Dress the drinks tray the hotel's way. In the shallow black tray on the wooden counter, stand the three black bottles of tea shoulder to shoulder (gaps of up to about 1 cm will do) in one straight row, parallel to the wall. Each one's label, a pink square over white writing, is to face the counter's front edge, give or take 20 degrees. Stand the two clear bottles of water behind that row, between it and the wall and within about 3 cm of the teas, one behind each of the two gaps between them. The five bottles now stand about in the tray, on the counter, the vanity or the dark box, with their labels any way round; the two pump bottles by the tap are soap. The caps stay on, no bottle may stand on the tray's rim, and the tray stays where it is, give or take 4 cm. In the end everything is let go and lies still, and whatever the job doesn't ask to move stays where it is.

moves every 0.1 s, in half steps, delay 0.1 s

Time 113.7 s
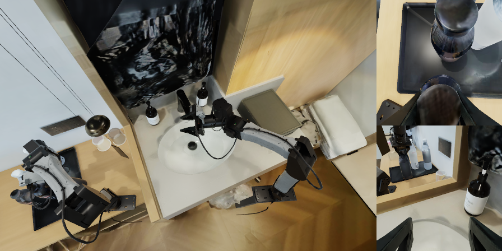C562 R492675349403523500500500600060 L356703291462589474451504587035

L493480507506500509490
L493480507506500509490
L493480507506500509490
L493480507506500509490
L493480505506500509490
L493482505504500509490
L493486505503500507490
L493488505
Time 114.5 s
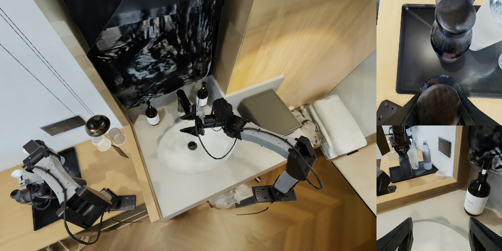C562 R492675349403523500500500600060 L356702291460588475451502587035

L493488503
L493488503
L493488503
L493488503
L493488503
L493488503
L493488503
L493490503
L493492503
L496492501
L496492501
L496492501
L496492501
L496492501
L496492501
L496492501
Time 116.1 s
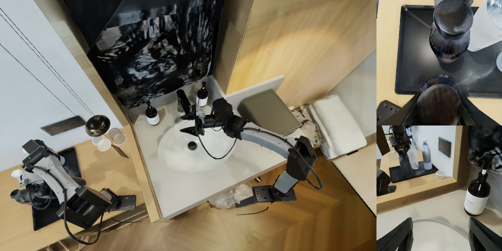C562 R492675349403523500500500600060 L355701291459588476451501587035

L498494500
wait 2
L496506501
L489522502
L487530502
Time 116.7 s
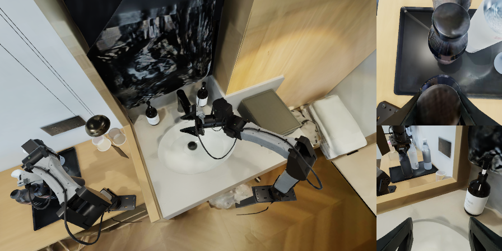C562 R492675349403523500500500600060 L354700292457587477451499587035

L495534495
L509534487492500490490
L508528489492500490490
L506526489494500491490
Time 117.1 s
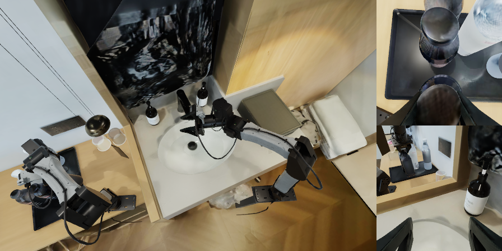C562 R492675349403523500500500600060 L352701293455587479451496587035

L506526489494500491490
L506526489494500491490
L508526491494500491490
L508526491494500491490
L505522493493500493490
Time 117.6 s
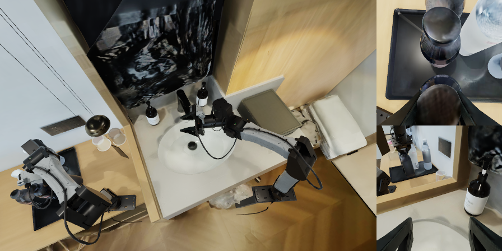C562 R492675349403523500500500600060 L352701293455587479451496587035

L505520493495500493490
L505520493495500493490
L505520493495500493490
L505520493495500493490
L505520495495500493490
L505516497495500495490
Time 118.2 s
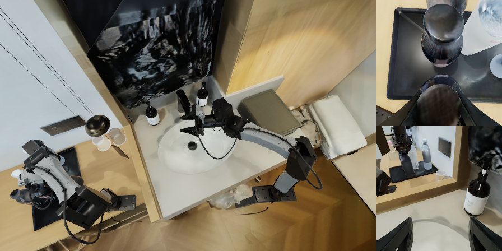C562 R492675349403523500500500600060 L353703292456587478451498587035

L502508498
L502508498
L502508498
L502508498
L502506498
L502508498
L502506498
L502506498
L502506498
L502506498
L507500497495498505490
L511484494488496522490
L512476490486494530490
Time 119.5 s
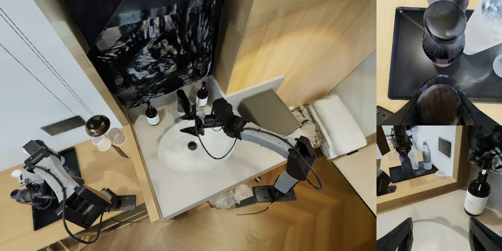C562 R492675349403523500500500600060 L353703293456586476452499588035

L509478485491490525490
L501482482495490517490
L498484487498492512490
L500484492500496510490
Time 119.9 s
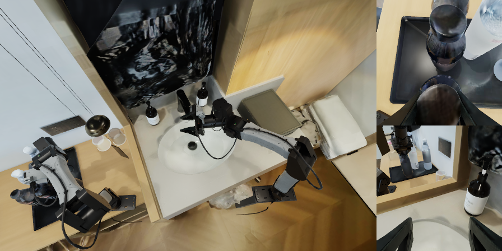C562 R492675349403523500500500600060 L354702292449581471451500587035

L501486494500496508490
L501486494501498506490
L501486494501498506490
L501486494501498506490
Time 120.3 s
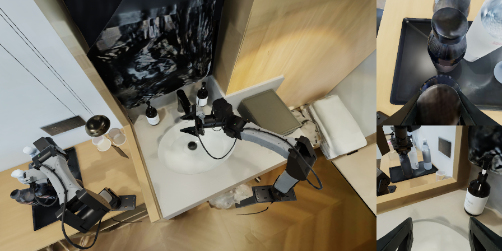C562 R492675349403523500500500600060 L354702292449581471450500586035

L501486494501498506490
L501486494501498506490
L501486494501498506490
L501488494501498506490
L501488496501498506490
L500492498
L500494500
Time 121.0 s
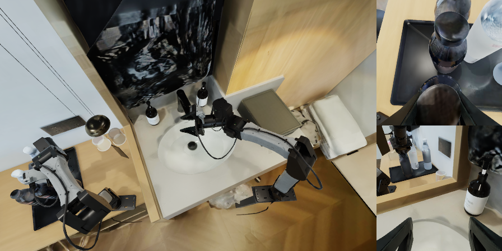C562 R492675349403523500500500600060 L354701291447580471449498586035

L500496500
L500496500
L500496500
L500496500
L500496500
L500496498
L500496498
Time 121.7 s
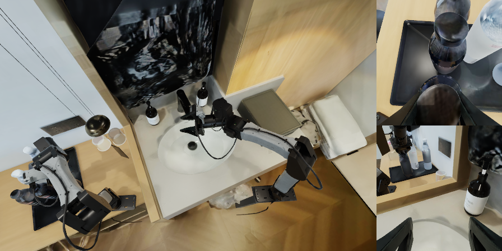C562 R492675349403523500500500600060 L354701291447579470449498586035

hold
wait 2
L498504502
L491516504501500504490
L489522506
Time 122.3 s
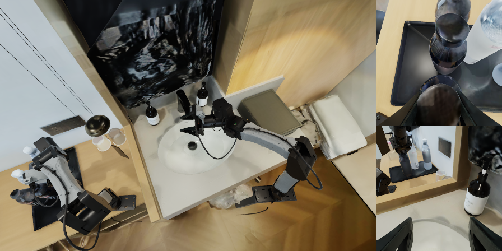C562 R492675349403523500500500600060 L354701291446579470449498586035

L491518502
L496510501
L496504501
L496504501
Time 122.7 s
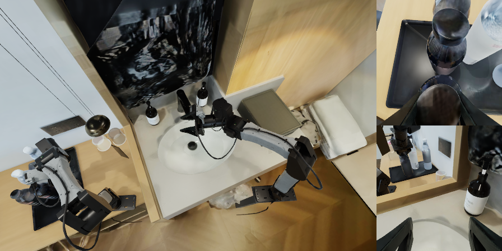C562 R492675349403523500500500600060 L354703291446579471449497586035

L496504501
L496504501
L496502501
L496502501
L496502501
L496502501
L496502501
L496502501
L496502501
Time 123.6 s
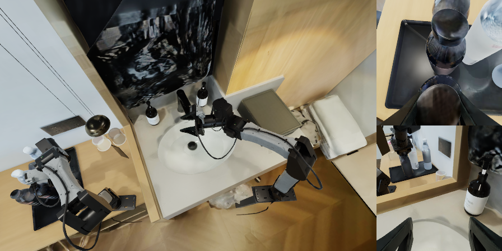C562 R492675349403523500500500600060 L353703292445578471449496586035

hold
hold
hold
hold
hold
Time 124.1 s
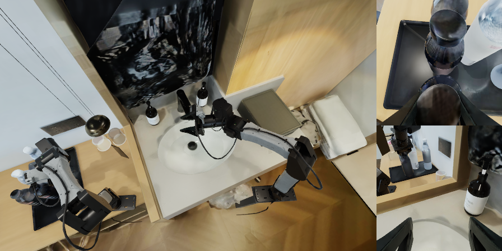C562 R492675349403523500500500600060 L353703292445578471449496586035

hold
hold
hold
L502502498500500500525
L502500498500500500525
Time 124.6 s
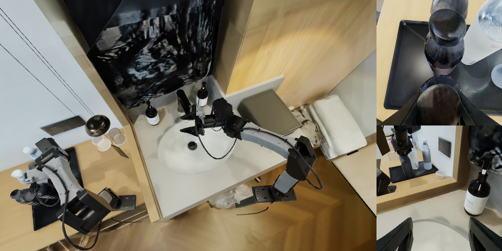C562 R492675349403523500500500600060 L353703292445578471449496586036

L500500498500500500522
L506506503
L509508506505502495500
L509510508505502493500
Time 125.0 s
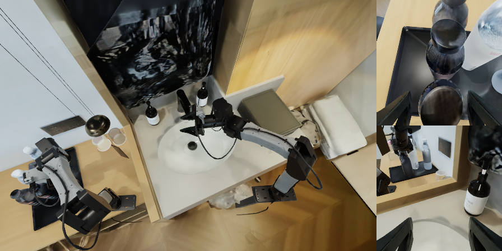C562 R492675349403523500500500600060 L352702291443576468449497586059

L511510508505502493500
L511512508507502493500
L511512508508502491500
L518498514508502491500
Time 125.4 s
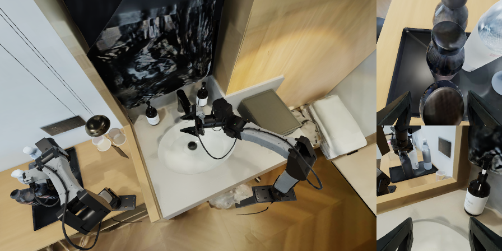C562 R492675349403523500500500600060 L351702291442575468448497586059

L529486520506502491500
L530458536507506493500
L522440553511510496500
L498444565509516498500
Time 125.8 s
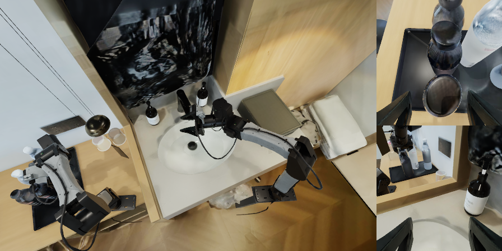C562 R492675349403523500500500600060 L354697293442575469452499588059

L476460569507524497500
L472476560501526494500
L470480561498534491500
L465478566498538491500
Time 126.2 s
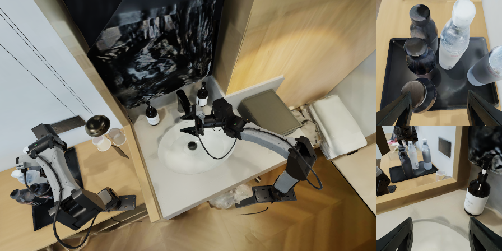C562 R492675349403523500500500600060 L349688302436573476460495592059

L467482563498536491500
L467486565496540489500
L464486568496542489500
L467488565496540487500
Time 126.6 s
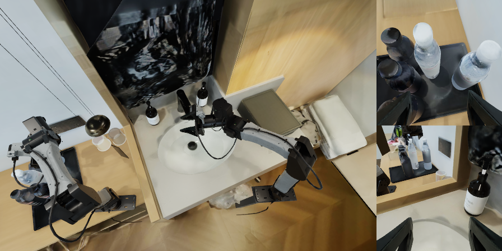C562 R492675349403523500500500600060 L341682311430570484475497597059

L472494562496538487500
L477498557498536487500
L479502553500534488500
L487504544500528488500
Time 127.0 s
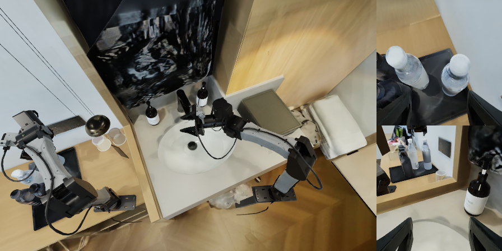C562 R492675349403523500500500600060 L335678318428569491489501599059

L490514539503522486500
L491520535505518487500
L490524531507516487500
L492524529507514487500
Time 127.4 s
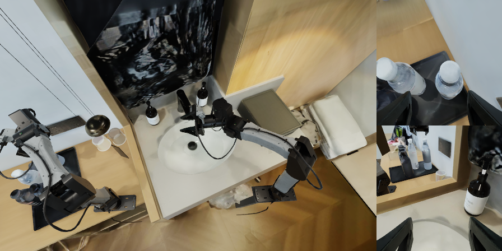C562 R492675349403523500500500600060 L331678321427569494495503600059

L495524527507514487500
L497528526507512487500
L497532524507510487500
L502532521507510485500
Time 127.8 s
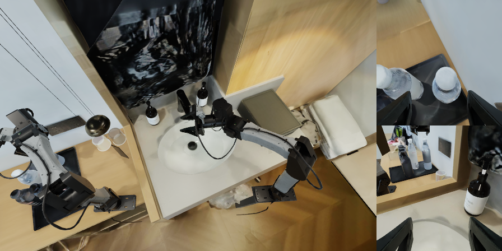C562 R492675349403523500500500600060 L329679322427568496497503600059

L506534520505510485500
L509532518505510485500
L508532520505510485500
L511532518505510485500
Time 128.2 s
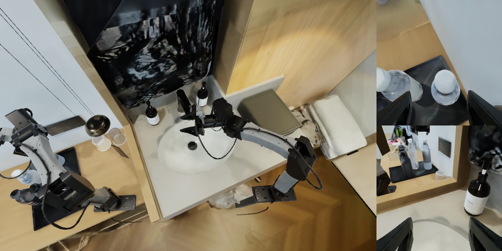C562 R492675349403523500500500600060 L328679322426568496497503600059

L511532518505510485500
L511532518505510485500
L511532518505510485500
L511532518505510485500
L511532518505510483500
L509528518505508485500
L508522514504506489500
L508516510504506491500
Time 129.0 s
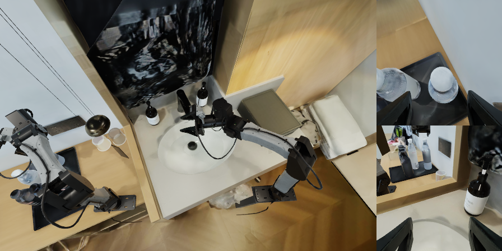C562 R492675349403523500500500600060 L328681323429570498499502600059

L508514510503504493500
L509514508503504493500
L509512508503504493500
L509512508503504493500
L508512510503504493500
L508512510503504493500
L508512510503504493500
L508512510503504493500
L509512508503504493500
L507510507503504493500
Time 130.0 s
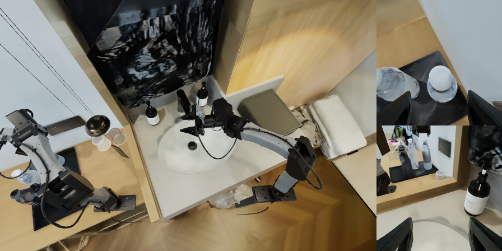C562 R492675349403523500500500600060 L328681323429571499500501600059

L505508505503502494500
L504508503
L504506503
L504506501
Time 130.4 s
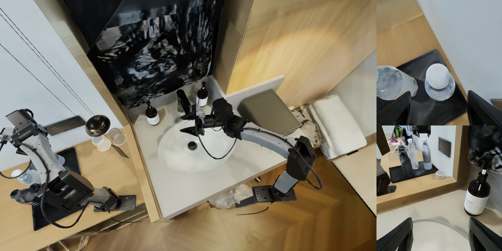C562 R492675349403523500500500600060 L329682324430572500501500600059

L504506501
L504506501
L504506501
L504506501
L502506500
L502504500
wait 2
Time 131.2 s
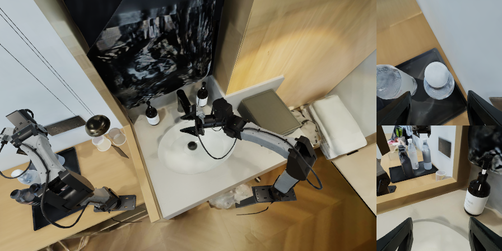C562 R492675349403523500500500600060 L329682324431572501502500600059

hold
L482520500
L445556498
L433572497
L458558496494504497500
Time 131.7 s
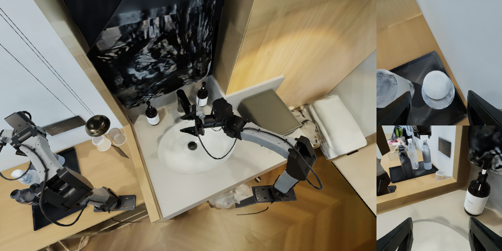C562 R492675349403523500500500600060 L324687324430572501499498600059

L487524502494508497500
L497494506498508502500
L495490505499506504500
L495488505
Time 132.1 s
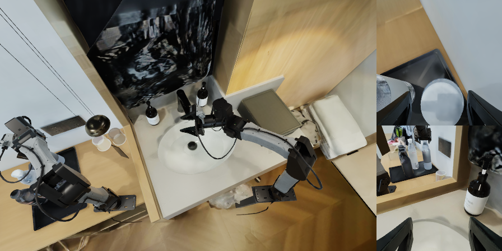C562 R492675349403523500500500600060 L321693323432574500500500600059

L495488503
L495490503
L495488503
L495490503
L495490503
L495490503
L495490503
L495490503
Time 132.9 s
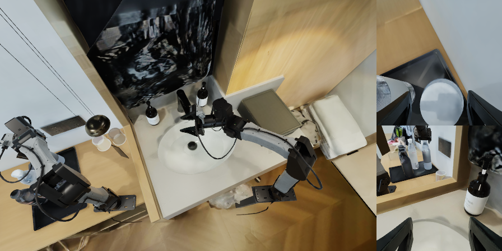C562 R492675349403523500500500600060 L321693323432574500501501600059

L498492502
L500492500
L500492500
L500494500
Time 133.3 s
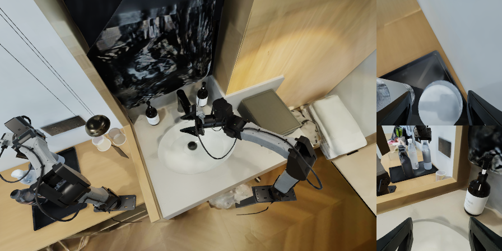C562 R492675349403523500500500600060 L320693324432573500502501600059

L500494500
L500494500
L500494500
L500494500
L500494500
L500494500
L500494500
L498486502503498505460
L495480503503498507460
L496482501503498507461
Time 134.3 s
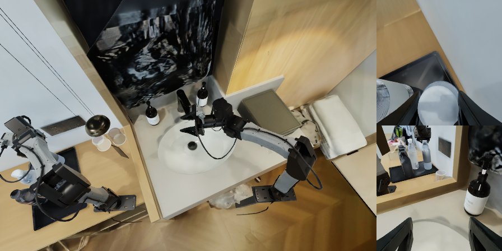C562 R492675349403523500500500600060 L320693324431573501502501600035

L496482499503498505469
L496482499501498504469
L496482499501498504469
L496482501503498507490
L496482501503498507490
L496482499
L496482499
L496482499
L498482500
L496482499
L496482499
L498484500
L493466503504498509490
L489450504508498512490
L489418504509498514490
L491384506511500516490
